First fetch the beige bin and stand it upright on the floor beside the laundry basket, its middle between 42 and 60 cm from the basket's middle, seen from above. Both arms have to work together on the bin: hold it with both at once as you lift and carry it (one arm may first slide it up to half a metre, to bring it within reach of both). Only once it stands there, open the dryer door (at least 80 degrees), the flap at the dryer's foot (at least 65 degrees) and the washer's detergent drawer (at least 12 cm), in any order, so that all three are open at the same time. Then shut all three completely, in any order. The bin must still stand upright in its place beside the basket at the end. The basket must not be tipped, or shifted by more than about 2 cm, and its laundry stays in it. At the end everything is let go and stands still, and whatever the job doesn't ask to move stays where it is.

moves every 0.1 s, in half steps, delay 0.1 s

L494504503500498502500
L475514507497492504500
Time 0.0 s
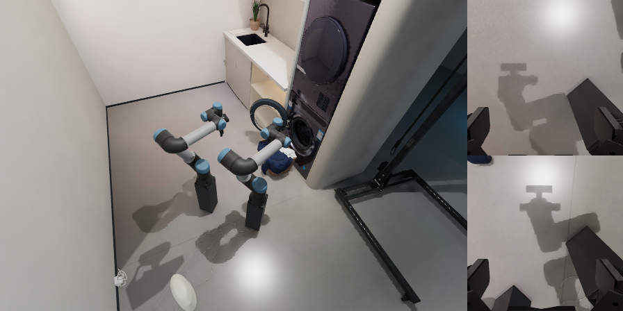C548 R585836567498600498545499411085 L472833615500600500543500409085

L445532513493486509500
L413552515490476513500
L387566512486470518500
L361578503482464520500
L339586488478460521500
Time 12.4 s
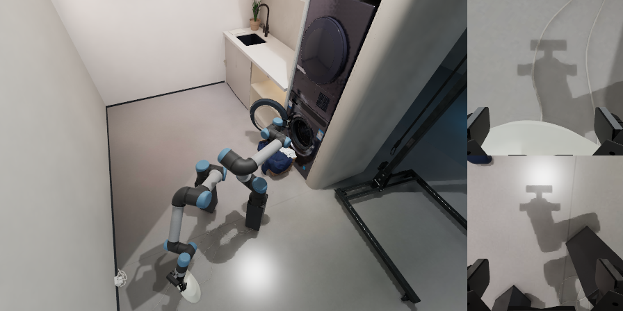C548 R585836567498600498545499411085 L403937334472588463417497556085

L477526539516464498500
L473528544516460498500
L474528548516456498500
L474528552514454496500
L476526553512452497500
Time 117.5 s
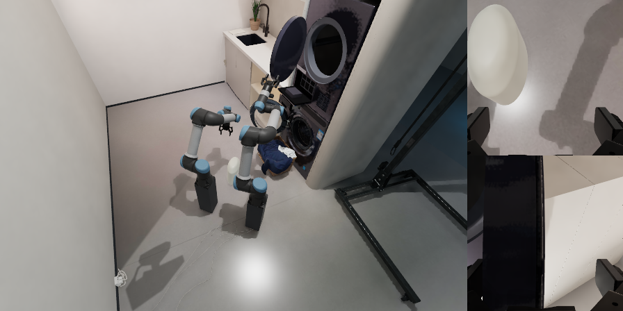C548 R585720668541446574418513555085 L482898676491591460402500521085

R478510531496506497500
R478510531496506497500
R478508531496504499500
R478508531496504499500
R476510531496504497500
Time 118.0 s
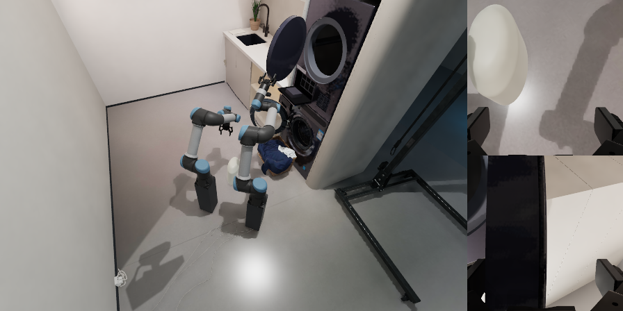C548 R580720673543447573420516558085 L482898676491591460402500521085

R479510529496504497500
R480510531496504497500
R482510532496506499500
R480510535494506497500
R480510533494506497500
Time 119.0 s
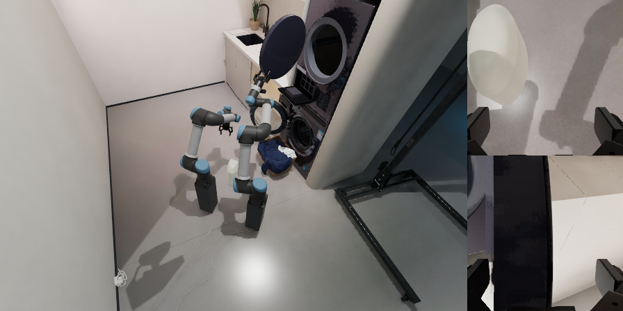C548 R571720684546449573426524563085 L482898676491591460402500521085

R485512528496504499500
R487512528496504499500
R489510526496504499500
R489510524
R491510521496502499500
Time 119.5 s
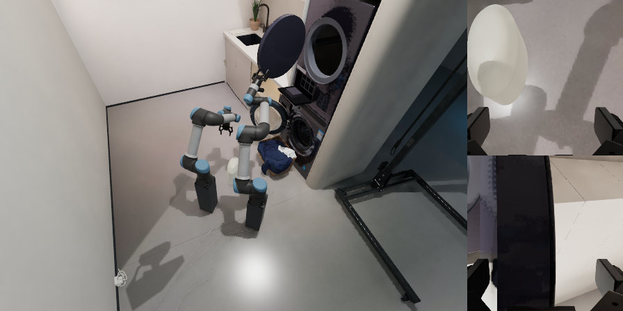C548 R568720689547450572428526565085 L482898676491591460402500521085

R491512521
R492512519496502499500
R492512519
R492510517496502499500
R492510517
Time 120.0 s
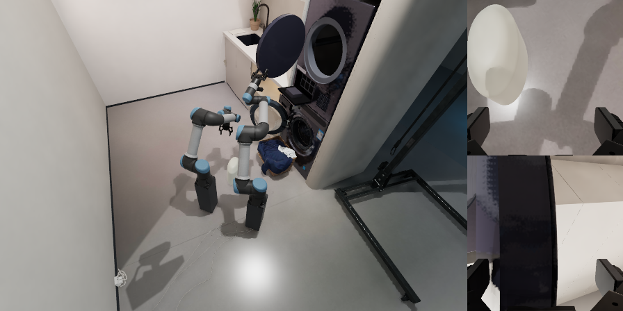C548 R567720691548451573429527565085 L482898676491591460402500521085

R494512517
R496512515498502500500
R496512515
R496510513
R496512515
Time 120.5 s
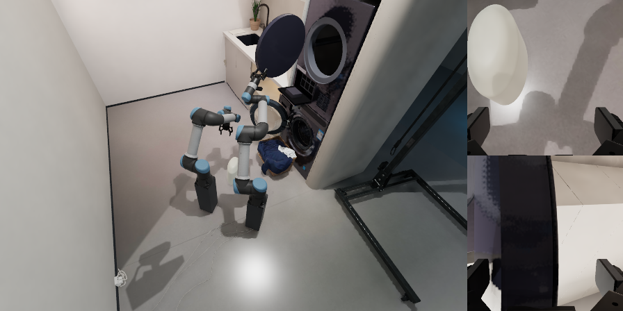C548 R566720693549451572430528566085 L482898676491591460402500521085

R496512513496502499500
R494512515
R494510513
R496510513
R496512513
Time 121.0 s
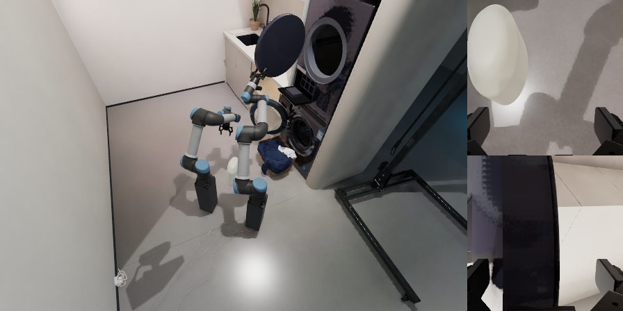C548 R565720694549452573431529566085 L482898676491591460402500521085

R496512513
R496512513
R496512513
R496512513
R497512512
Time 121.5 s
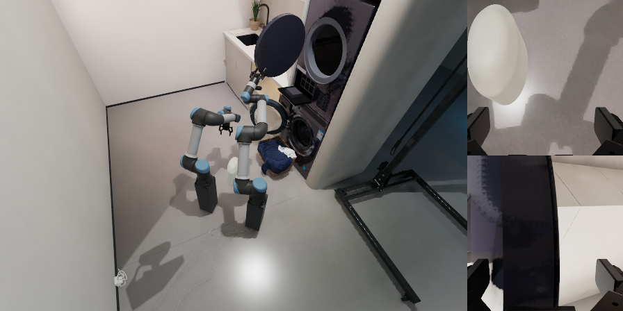C548 R564720695549452573431529566085 L482898676491591460402500521085

R499510510
R499512508
R499512508
R499512508
R499506506
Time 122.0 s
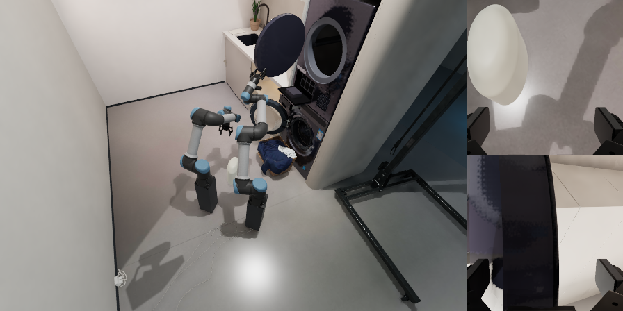C548 R564721696549452573431529566085 L482898676491591460402500521085

R498504502
hold
hold
hold
hold
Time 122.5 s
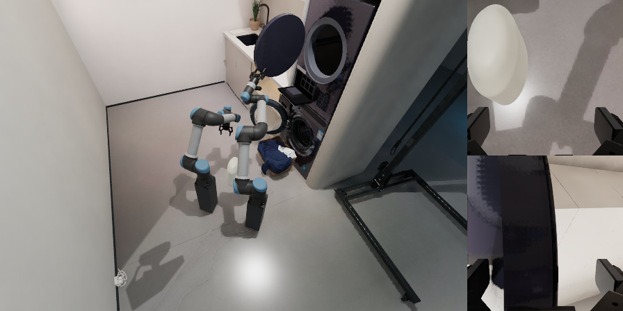C548 R564722696549452573431530566085 L482898676491591460402500521085

R505500489
R511500478
R516498470502500502500
R518494466
R516492468504498501500
R518490468504498501500
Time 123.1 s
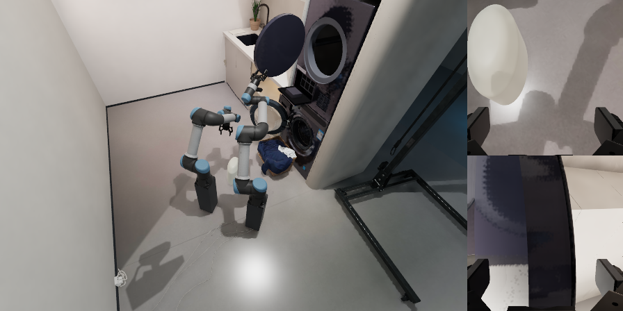C548 R566723692549452573430529566085 L482898676491591460402500521085

R518490468506496503500
R520490465506498503500
R520492465506496503500
R522490467506498503500
R522490465506496503500
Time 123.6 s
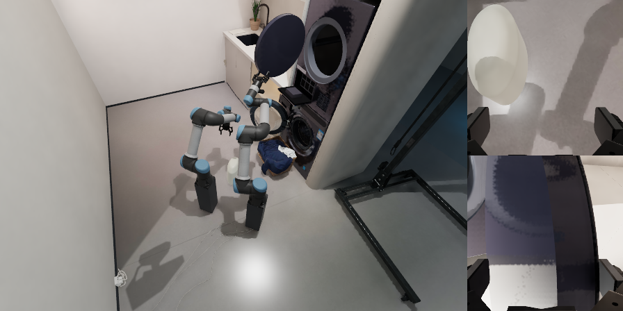C548 R570723686548451572428525565085 L482898676491591460402500521085

R522490465506498503500
R517490472506498501500
R517490476506498503500
R519492473506496503500
R524492469506496503500
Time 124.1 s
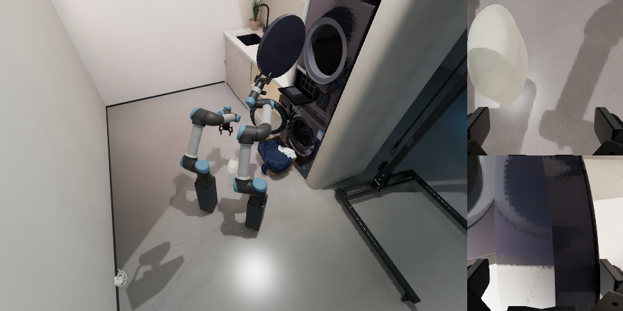C548 R574723681548449571426521564085 L482898676491591460402500521085

R524492467506498503500
R524490469504498503500
R524492467504496503500
R524490467506496503500
R521492471506498503500
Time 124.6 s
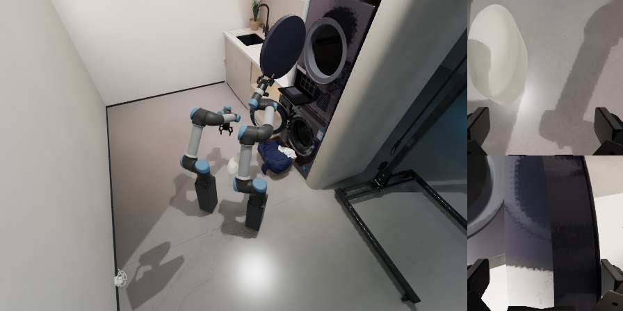C548 R579723675547448571424517563085 L482898676491591460402500521085

R521492473506498503500
R523492473504498503500
R527492471505496505500
R527492471505496505500
R527492471507496505500
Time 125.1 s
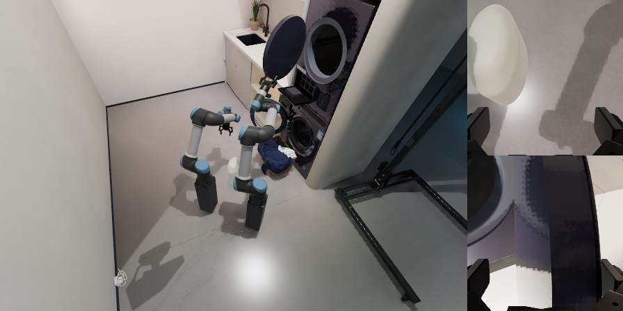C548 R584723671548447570422512562085 L482898676491591460402500521085

R525492471506498503500
R525492471506498503500
R521492473504498503500
R523492475504496503500
R525492475504496503500
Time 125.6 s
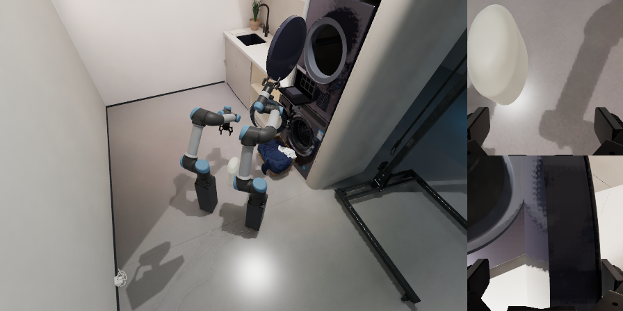C548 R589723666548446570421507560085 L482898676491591460402500521085

R529494474505496505500
R527494474505498505500
R527494474505498505500
R527492474504496503500
R527492474504496503500
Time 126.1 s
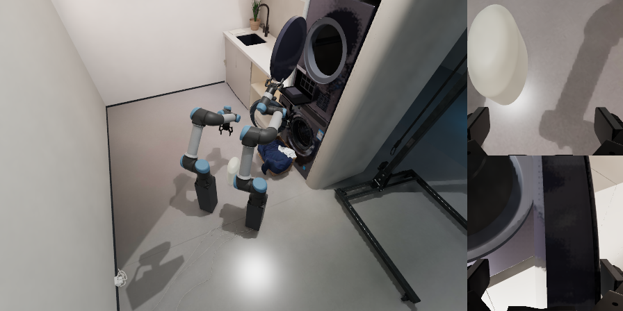C548 R596723662548447569419503558085 L482898676491591460402500521085

R523494477504498503500
R523494477505498505500
R525494477505498505500
R527494476505496505500
R527496476504496503500
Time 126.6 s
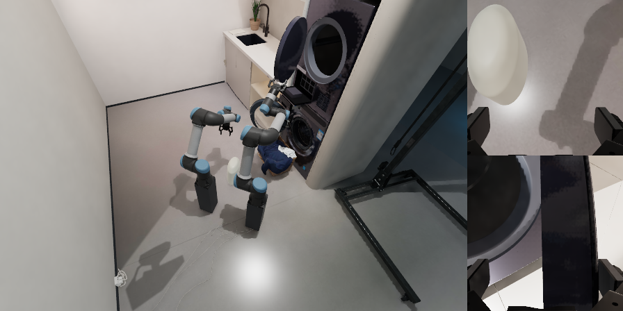C548 R601723658549446569417498556085 L482898676491591460402500521085

R527496476505496505500
R529494476505498505500
R529494476505498505500
R522494481
R520496481504498503500
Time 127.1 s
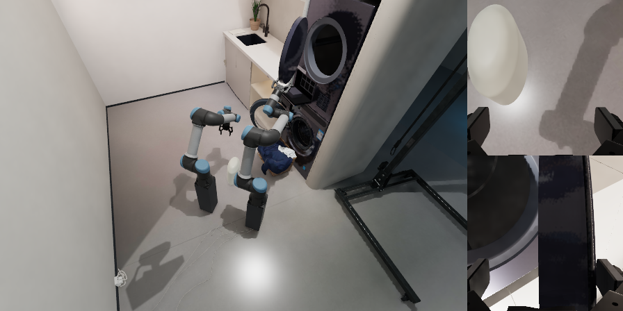C548 R608723654549447569416493554085 L482898676491591460402500521085

R524496481505498505500
R530496478505498507500
R530496480503498508500
R530496480505498507500
R530496480505498507500
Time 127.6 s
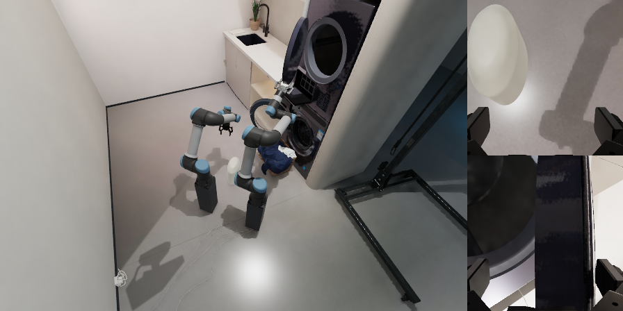C548 R614724651551447568416487553085 L482898676491591460402500521085

R530496480505500507500
R520496483503500506500
R520496485503500506500
R524498485503500508500
R530498482503500510500
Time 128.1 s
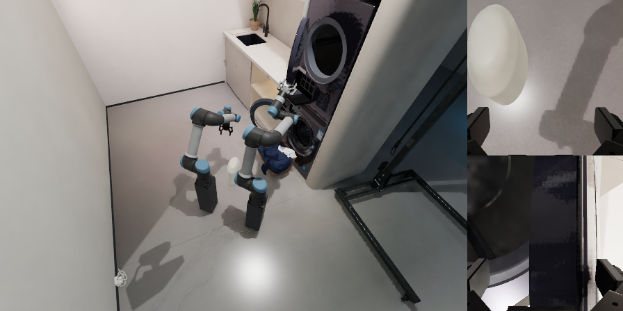C548 R620724649553448567416482552085 L482898676491591460402500521085

R530498482503500510500
R530496482505500509500
R532498482505500509500
R532498482503500508500
R526496485503500506500
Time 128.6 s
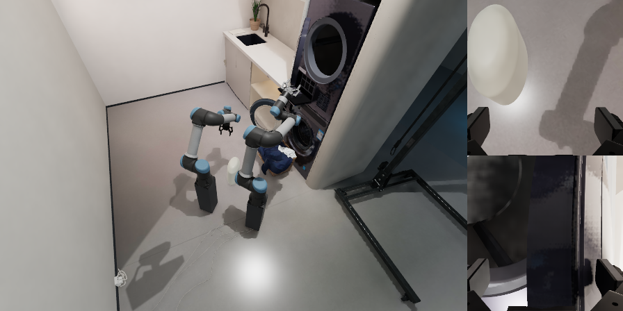C548 R626725646557451566418474551085 L482898676491591460402500521085

R525496487503500508500
R527498487503500510500
R531498486503500510500
R533498486503500508500
R533498486503500510500
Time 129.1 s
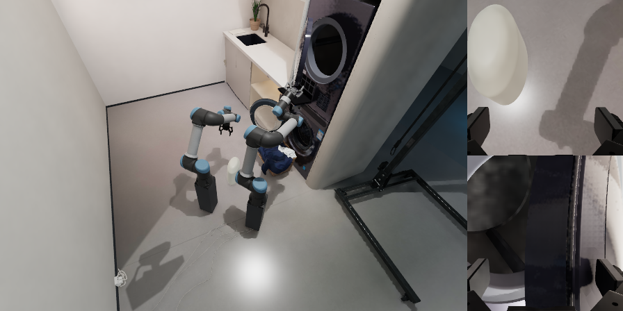C548 R633725644560454565420468550085 L482898676491591460402500521085

R533498486503500510500
R531496486503500510500
R525494487503500506500
R525494489501500508500
R525494489501500508500
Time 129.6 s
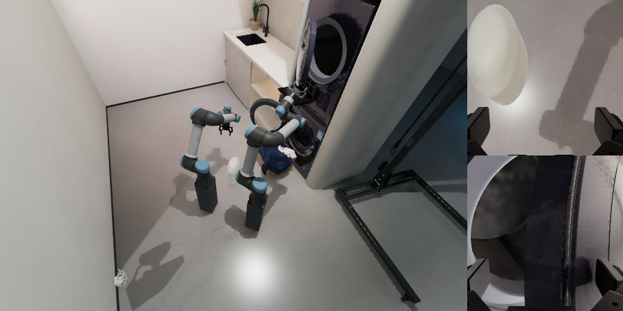C548 R640727642563458565423461550085 L482898676491591460402500521085

R531494490501498510500
R531494490503498508500
R531492490503500508500
R531494490503500508500
R533498492501500510500
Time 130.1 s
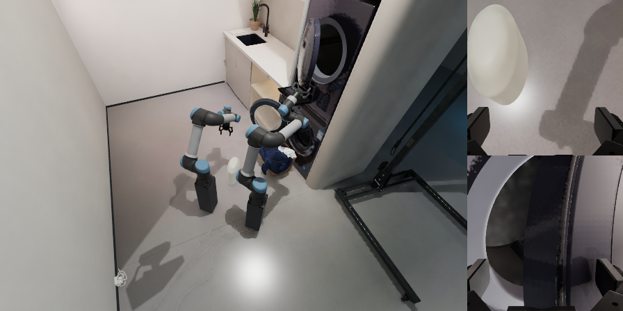C548 R647727641566462565425456549085 L482898676491591460402500521085

R531500492501500510500
R532498494501500510500
R532496494501500510500
R534498496499500510500
R534500498499500510500
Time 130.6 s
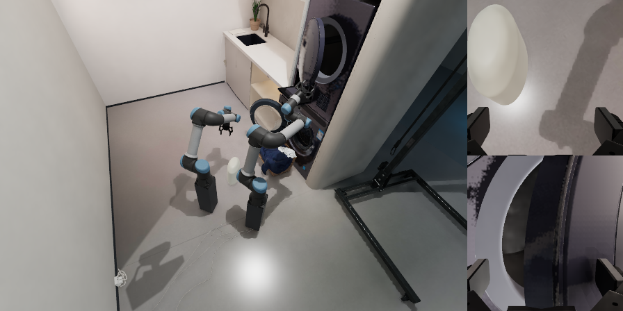C548 R654727641568466565428450549085 L482898676491591460402500521085

R534500498499500508500
R534500498501500510500
R536502498501500510500
R528502499501500508500
R528502501499500506500
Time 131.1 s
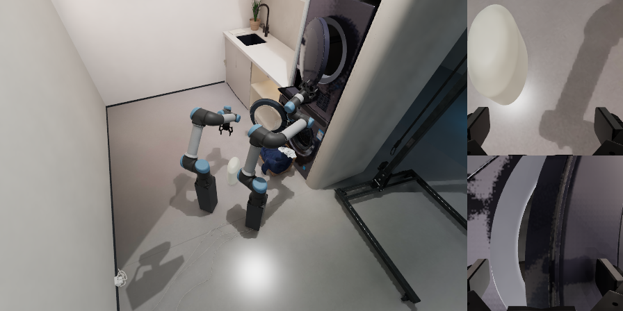C548 R661727640571472565433444549085 L482898676491591460402500521085

R529502503499500508500
R534502502499500510500
R534502502499500510500
R536502502497500510500
R537504504497500510500
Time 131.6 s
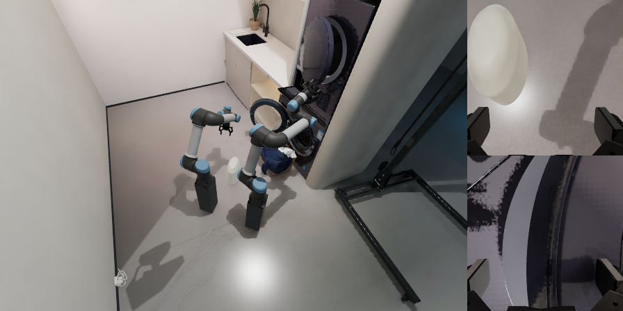C548 R668728641572478566437440550085 L482898676491591460402500521085

R537504504499500510500
R527502503501500506500
R527502503499500506500
R529502505497498508500
R535502506497498510500
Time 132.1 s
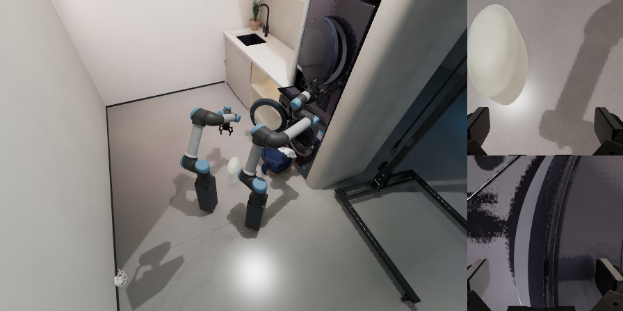C548 R674728642573483566440437550085 L482898676491591460402500521085

R535502506497500510500
R535502506497500510500
R535502506497500510500
R535502506497500510500
R531504506497500508500
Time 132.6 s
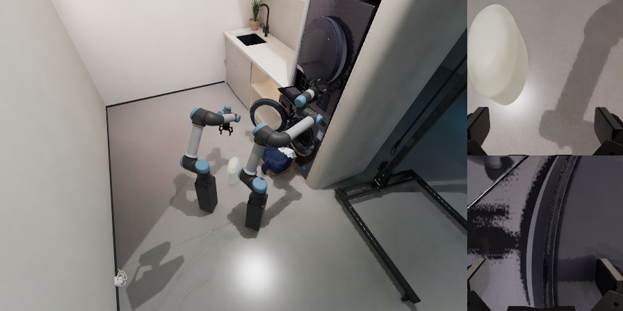C548 R682729644574491567445434551085 L482898676491591460402500521085

R532506502494508517500
R532510500491514525500
R526508497493516523500
R519504504495508511500
R513498508
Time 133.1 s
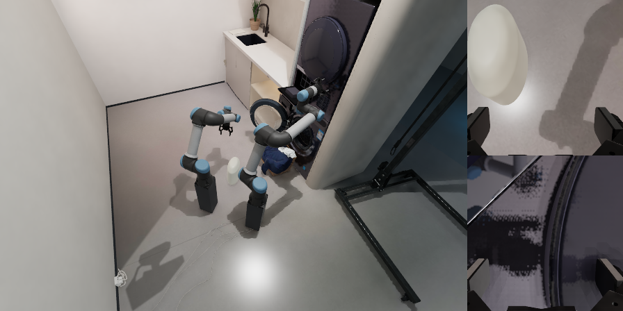C548 R688730644579505562459430558085 L482898676491591460402500521085

R513498510
R511498509
R511498507
R511500505
R508500501
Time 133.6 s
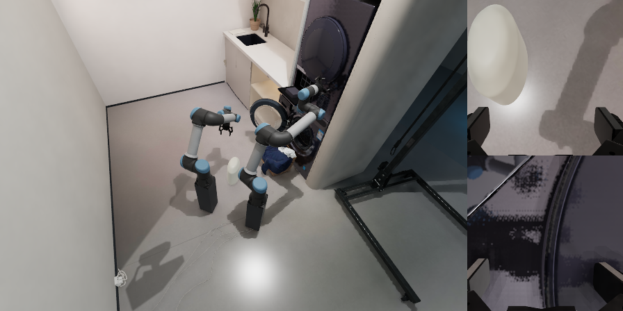C548 R690729646579505561459430559085 L482898676491591460402500521085

R506502499
R499504494
R493506489
R490506487
R488502487
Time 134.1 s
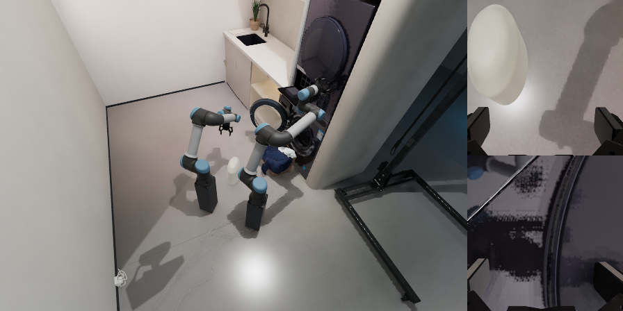C548 R689730646579506561459430559085 L482898676491591460402500521085

R488498487
R488496485
R488494485
R488494487
R484476484
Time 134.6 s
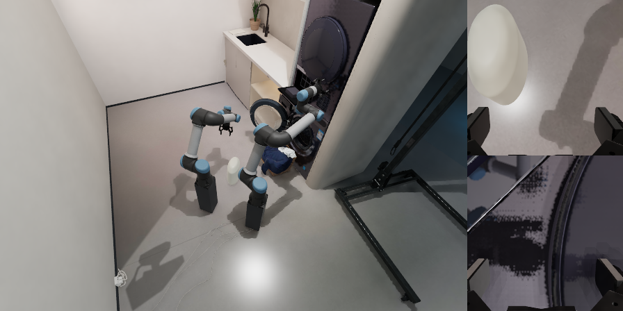C548 R687731644579506561459430559085 L482898676491591460402500521085

R479456480
R484460482
R491478489
R495490495
R495492495
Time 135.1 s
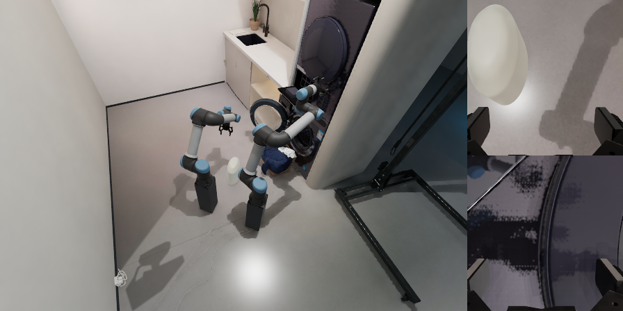C548 R685727642579506561460430559085 L482898676491591460402500521085

R497492494
R497492494
R498494496
R498496498
hold
hold
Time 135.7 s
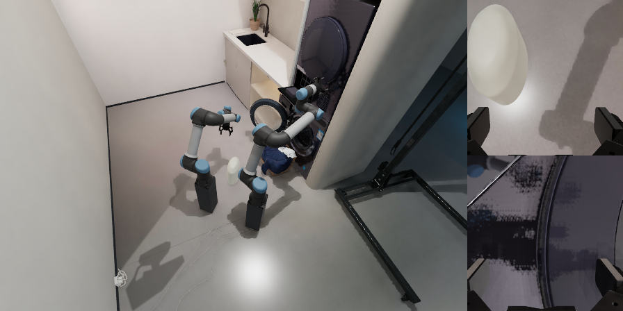C548 R684726641579506561459430559085 L482898676491591460402500521085

hold
R482514514504498503500
R432556555510494513500
R362610604518490528500
R289658633521486538500
R346612590515490526500
R320624577514490529500
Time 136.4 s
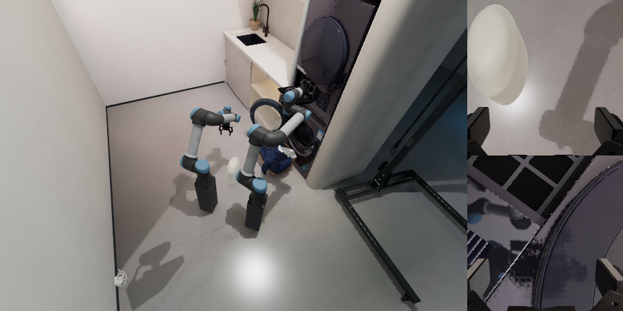C548 R659746659573512567469418549085 L482898676491591460402500521085

R285642567516492534500
R311624555514492529500
R330604529511494523500
R345594515509494521500
R342594511509494521500
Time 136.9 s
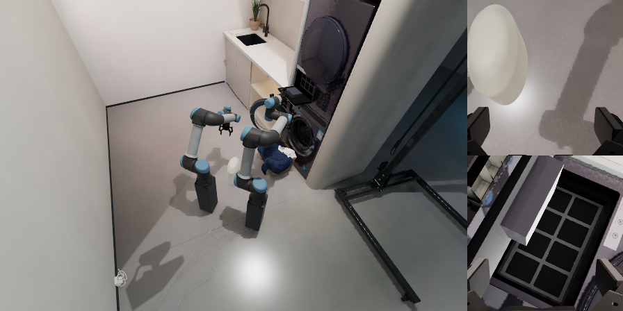C548 R619772670566520572485409539085 L482898676491591460402500521085

R430540503503498510500
R484510500
hold
hold
hold
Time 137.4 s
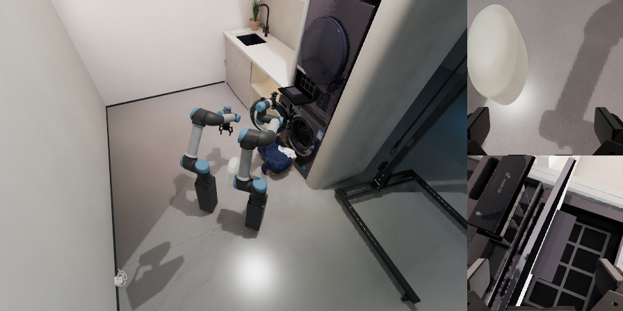C548 R605781671564522574490407536085 L482898676491591460402500521085

R508520517502500504500
R536572560510502519500
R572642612521504536500
R600704641526506549500
R609734636529508553500
R596722607524508547500
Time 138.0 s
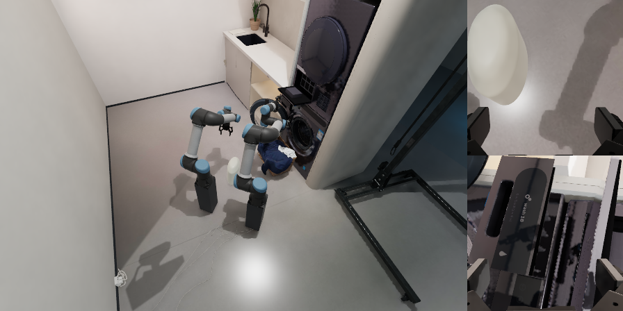C548 R618806691560526576513404524085 L482898676491591460402500521085

R567662566516506532500
R532582528506502515500
R511528507
R504510501
R502508502
